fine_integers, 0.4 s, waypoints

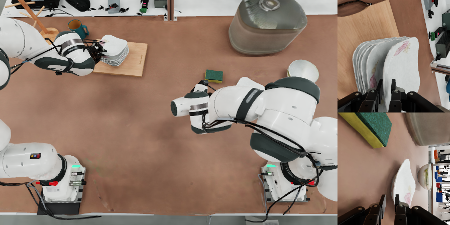R 379 -291 52, 39 -81 -43, 11 -42 90, 20. L 615 374 121, 61 -41 -68, 58 -36 73, 18. Camera -92 7 1032, 36 1 -93, 0 -100 -1
37929,-29090,5154,19992,3707,3353,2004,61498,37410,12126,20787,11414,4719,1776

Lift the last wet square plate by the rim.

37911,-30475,3851,20031,3154,2873,1992,57169,39634,18916,20740,11406,4571,1821
